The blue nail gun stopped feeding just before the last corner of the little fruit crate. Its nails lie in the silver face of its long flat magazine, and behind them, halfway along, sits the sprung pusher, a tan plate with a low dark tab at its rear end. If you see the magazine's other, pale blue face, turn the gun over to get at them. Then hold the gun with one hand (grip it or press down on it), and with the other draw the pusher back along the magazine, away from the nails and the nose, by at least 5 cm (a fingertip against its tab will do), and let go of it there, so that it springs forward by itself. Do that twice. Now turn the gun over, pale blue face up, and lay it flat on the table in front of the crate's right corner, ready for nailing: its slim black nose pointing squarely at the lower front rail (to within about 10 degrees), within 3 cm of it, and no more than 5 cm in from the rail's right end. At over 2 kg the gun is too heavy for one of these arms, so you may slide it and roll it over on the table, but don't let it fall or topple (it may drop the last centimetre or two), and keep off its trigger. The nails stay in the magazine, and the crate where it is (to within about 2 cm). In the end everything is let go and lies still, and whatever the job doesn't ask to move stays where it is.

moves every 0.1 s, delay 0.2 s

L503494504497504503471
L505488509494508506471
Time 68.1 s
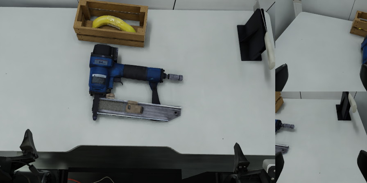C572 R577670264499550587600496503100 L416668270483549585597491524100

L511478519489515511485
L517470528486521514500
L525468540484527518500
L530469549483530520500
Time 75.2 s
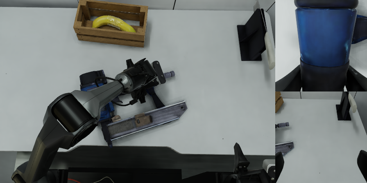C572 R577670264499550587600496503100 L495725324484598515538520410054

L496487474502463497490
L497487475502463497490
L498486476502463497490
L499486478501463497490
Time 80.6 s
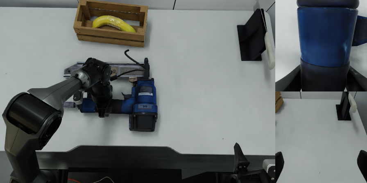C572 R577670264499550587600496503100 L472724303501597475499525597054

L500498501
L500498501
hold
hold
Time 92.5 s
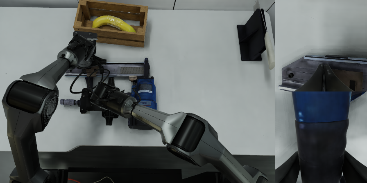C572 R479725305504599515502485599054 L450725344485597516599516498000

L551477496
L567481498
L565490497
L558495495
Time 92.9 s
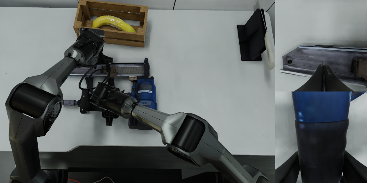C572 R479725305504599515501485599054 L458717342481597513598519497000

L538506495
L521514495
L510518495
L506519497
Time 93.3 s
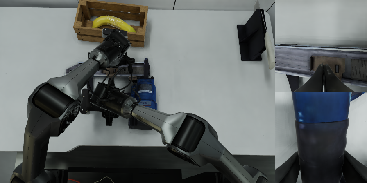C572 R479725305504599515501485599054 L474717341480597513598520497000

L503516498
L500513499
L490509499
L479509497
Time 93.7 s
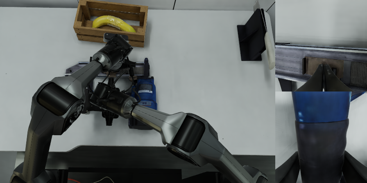C572 R479725305504599515501485599054 L475722340480597513598520498000

L460511496
L447511496
L445511495
L446511495497500501500
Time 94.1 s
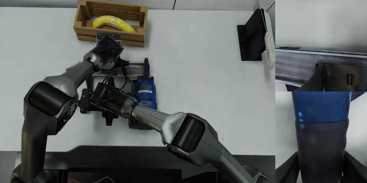C572 R479725305504599515501485599053 L467723342483597515598518499000

L455510495497499501500
L464509495497499501500
L478508495497499501500
L486507495497499501500
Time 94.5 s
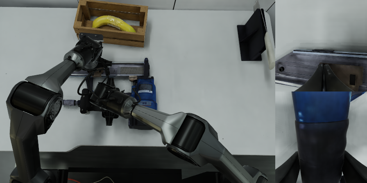C572 R479725305504599515501485599053 L454724343484597515599517498000

L490507494497499501500
L491507494497499501500
L491507494497498501500
L491506494497498501500
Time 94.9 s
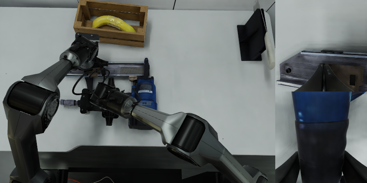C572 R479725305504599515501485599053 L451725343484597515598517497000

L491507494497498501500
L493506494498498501500
L494506494
L494506494
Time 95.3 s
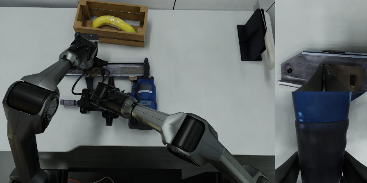C572 R479725305504599515501485599053 L451725343484597515598517497000

L494506494497499501500
L494506494497499501500
L493499494497499501540
L493491494497498501540
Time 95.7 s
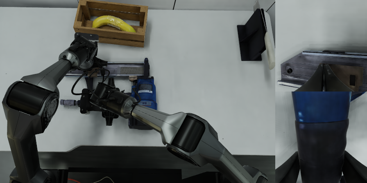C572 R479725305504599515501485599053 L451725343484597516599517497000

L493481493497497501540
L497473491497498501540
R496497501501501503490 L500461491498498501533
R492494501502500505490 L501451493499498500516
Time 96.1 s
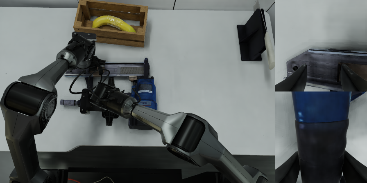C572 R479725305504599515501485599053 L449723342482597514598518499053

R485488503504500511490 L502445490503499498500
R477482504506499516490 L502442486505500497500
R467474506508498521490 L496443485509500497500
R457465509510498527490 L489447485511500498500
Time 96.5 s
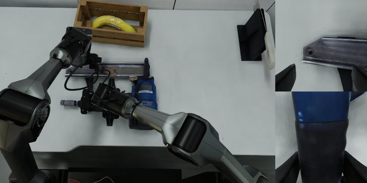C572 R480725305503599516502484599054 L446709339480597512598520500077

R446455510513497531490 L480451488515499499500
R437446511515496535490 L473452492518499501500
R429433514517496537490 L469452495521500502500
R421420516519496539490 L468452498524500502500
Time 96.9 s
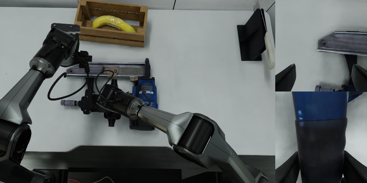C572 R480725305496598517504483599053 L440693333481596522598519503077

R418408518521496543490 L468452496525501502500
R416398520524495545490 L469452494525501503500
R424389520523496548490 L470452492526501504500
R433383520521496549490 L471452490526502505500
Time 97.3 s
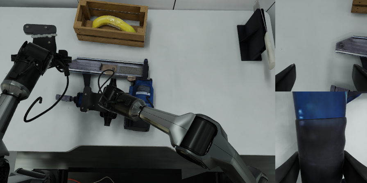C572 R474723306485597521513480597053 L427680331477587543597521509077

R446379519521496549490 L473453487526502506500
R454375520522497549490 L476454484526503507500
R468375521524499547490 L485458486526506508500
R479373521525500545490 L492461488526508508500
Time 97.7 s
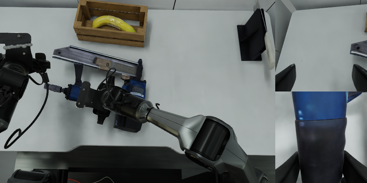C572 R469714307466590527523481595053 L416667326472572564596525514077

R487375520525501544490 L502466493525511507500
R492380519526501542490 L509469496524513507500
R496387518526499542490 L521476501521517505500
R499393516527496542490 L531481505519519504500
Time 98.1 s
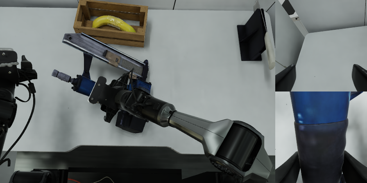C572 R476705308454582535538483591053 L411658321471551581594531514077

R502399514526493541490 L541487508516522502500
R504405512525490539490 L547491510514524500500
R504417507524485537490 L553496509511526498500
R502427501525480534490 L557499508509527497500
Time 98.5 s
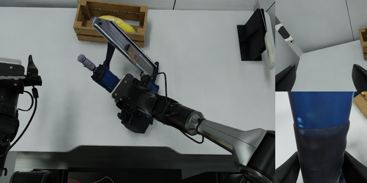C572 R488698310444569546555490583053 L418656322486536592594535501077

R498440496524479531490 L559504506507527496500
R497452493523479528490 L560507504505527494500
R499463494520481526490 L561509501503527492500
R503474494517483524490 L561509497501526491500
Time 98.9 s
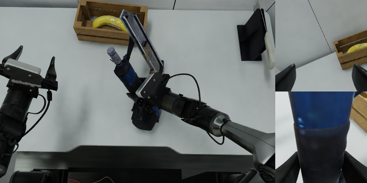C572 R498695312429552548555499583053 L433659325512529595591534478077

R503482495515485521490 L561509493500526490500
R504490495513487518490 L559510491499525490500
R502493496511490514490 L558510488498525489500
R501496496509491510490 L557510485497525488500
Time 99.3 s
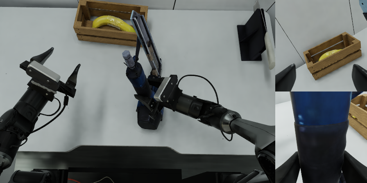C572 R503694311417534543547503588053 L451665324539528588584528454077

R498497496508493506490 L555509481496524487500
R496497496507494504490 L553508478495523487500
R495497497507495503490 L549507476494522487500
R495497497507495502490 L546506475493521487500
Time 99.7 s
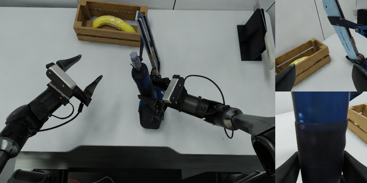C572 R504693310412525541543505590053 L467671320562528573572516432077

R494497497507495502490 L541505475493520488500
R494497497507495502490 L538503475493518488500
R494497497507495502490 L531501478494515489500
R494497497507495502490 L526499480495513490500
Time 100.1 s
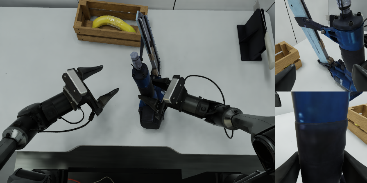C572 R504693310412525541543505590053 L481677312581526553555501416077

R495497497507495502490 L521498484496510492500
R494497497507495502490 L519497485497509493500
R494497497507495501490 L515496488498507494500
R494497497507495501490 L513495490498506494500
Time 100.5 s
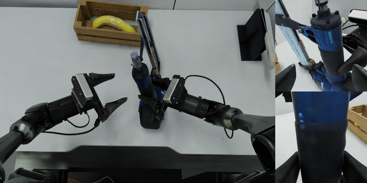C572 R505693310412524541543505590053 L487678308587523544546493412077

R494497497507495501490 L510494493499504495500
R495497497506496501490 L507494494499503496500
R495497497506496501490 L506493495500502496500
R495497497506496501490 L506493496500502497500
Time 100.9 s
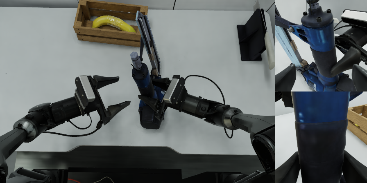C572 R504693310412524541543505590053 L489679306589522540543490410077

R495497497506496501490 L506493496500502497500
R495497497506496501490 L505492497500502497500
R495497497506496501490 L504493498501501497500
R495497497506496501490 L503494499
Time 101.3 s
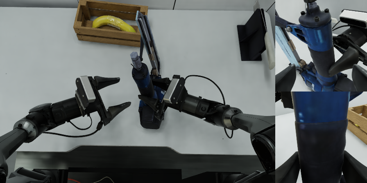C572 R504693310412524541543505590053 L489679305590522539542489410077

R495497497506496501490 L502495500
R495497497506496501490 L500497502
R495497497506496501490 L499498502
R495497497506496501490 L499498502
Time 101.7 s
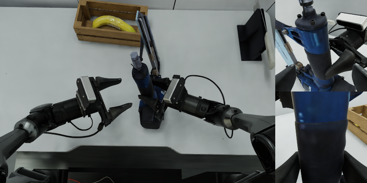C572 R504693310412524541543505590053 L490678304590520537540488409077

R495497497506496501490 L500498502
R495497497506496501490
R495497497506496501490
R495497497506496501490
R495497497506496501490
R495497497506496501490
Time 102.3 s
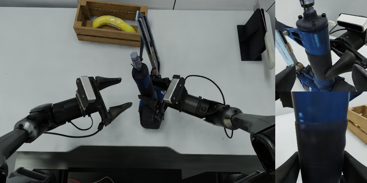C572 R504693310412524541543505590053 L491678305590520538541488409077

R495497497506496501490
R495497497506496501490
R495497497506496501490
R504497495506496499490 L510502503499504500500
R514497494506496498490 L520504506499507501500
R522497493505496497490 L533507508498510501500
R526497493505496495490 L540510508498513502500
R518496494506496496490 L544513508497513502500
R509496496506497498490 L544515509497512503500
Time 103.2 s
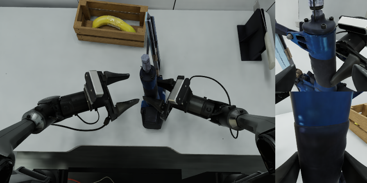C572 R509693309411525539542505591053 L498677308593518532534489406077

R502496498507497498490 L538515507497508503500
R499496499507497499490 L531515506497504503500
R499496499507497499490 L521513503498501502500
R499495499507497499490 L514510503
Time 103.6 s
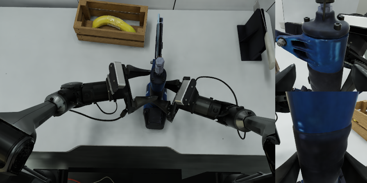C572 R513693308412526539541505591053 L512680311596519520522489403077

R499495499507497499490 L507508503
R499496499507497499490 L503507502
R499497499507498498490 L501506501
R499497500506498498490 L500506501
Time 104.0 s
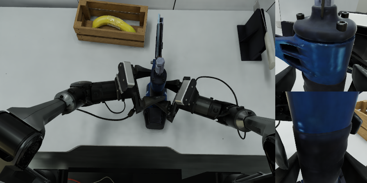C572 R513693308412526539541505591053 L517681311596520519521488403077

R499497500506498498490 L500506501
R499497501505499499490 L500506501
R499497502504499500490 L500505501
R500497503 L500504500
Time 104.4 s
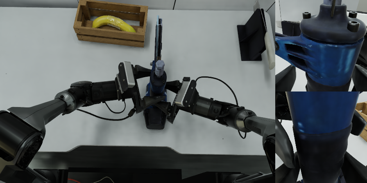C572 R513693307411526537539503592053 L517682311596520519522488403077

R500497504 L500502500
R500498504
R500498504
R501498504
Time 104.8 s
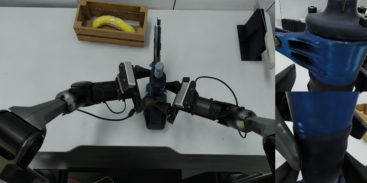C572 R512693307411526537538501592053 L517683311596521519522487403077

R501497504 L503501496499500500460
R500497504 L505502493499500500460
R500497504 L503502496500499501460
R500497503 L499502500500498501460
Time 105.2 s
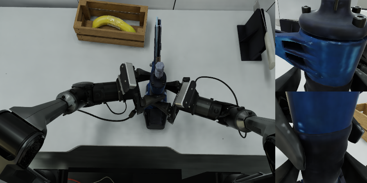C572 R513693307411526537539502592053 L518683310596521518521487403058

R499497503 L499502500499498501460
R499497503 L498503500499499501460
R499496503 L498503500
R499497503 L498502500
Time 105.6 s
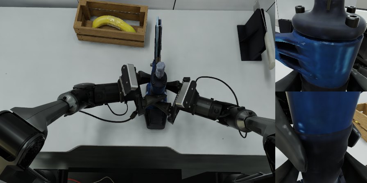C572 R513693307411526537539501592053 L518683309596521518521487403053

R499497503 L498502500
R499496503 L498502500
R499497503 L498503501
R499497503 L499502501
R499496503 L499502501
R499496503 L499502501
R499497503 L499502500
R499496503 L499502500
R499496503
R499496503
R499496503
R499496503
R499496503502501500524
R499496503501501500524
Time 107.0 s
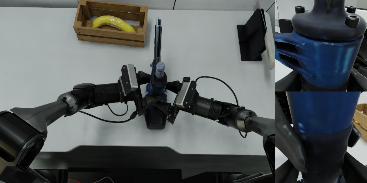C572 R513693307411526537538501592053 L518683309596521518521488403053

R499496502499501502518
R496494496491501508500 L501501497
R495495494489501508500 L501501495503503500490
R496496494489501507500 L502500495503503500490
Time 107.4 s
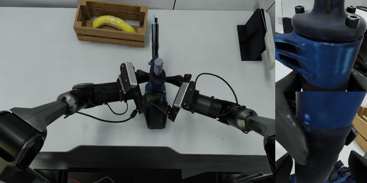C572 R514694309413529540538488592075 L518683311595522521525484404053

R497498495490501506500 L502500495503503500490
R506492494492500504500 L502500495503503500490
R514486492494499502500 L502500495503502500490
R530478491500501497500 L501500496503502500490
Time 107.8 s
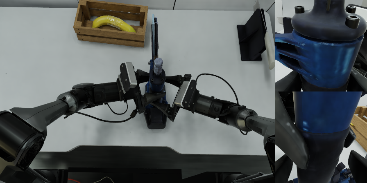C572 R513692309412526539539495592075 L518683311595521521525484404053

R542474490504502493500 L501500498
R550470497512508490500
R552465505518513489500
R548468510522515488500
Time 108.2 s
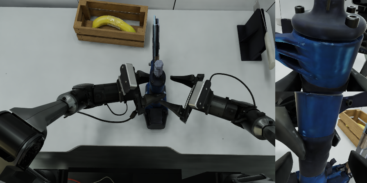C572 R523683307413527542541490591075 L518683310596521520523486404053

R543471513524516488500
R538471514525517488500 L504500500500498503490
R537469515525518489500 L508500500501497505490
R540466520524522490500 L516498500502494509490
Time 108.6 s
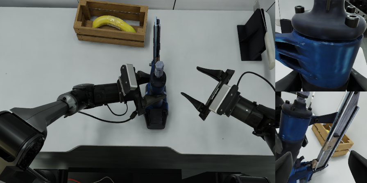C572 R538670310423521561550461577075 L518683310596521519522487403053

R543464525522524491500 L521495502502491512490
R550463530518529492500 L526493505502488514490
R556461534514532494500 L529490508503486515490
R564460535508534498500 L530486511503484515490
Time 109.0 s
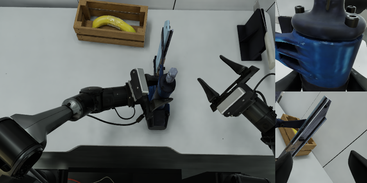C572 R550658315440509580557435550075 L524683307592531522525496403053

R568461534504535502500 L531483511505484514490
R567467531497535507500 L531482512506486514490
R565473527493534511500 L530481514506487514490
R553485521486529516500 L530482512506492515490
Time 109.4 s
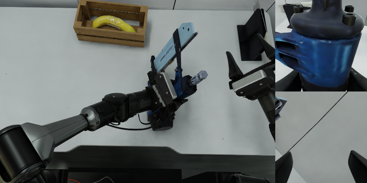C572 R569644326473500596567429519075 L534684307580548536538506408053

R531496512488518513500 L521480509505497510490
R524504511485515516500 L522481507503500511490
R514510511481511519500 L525483507502501512490
R506513510477510523500 L530486506502502516490
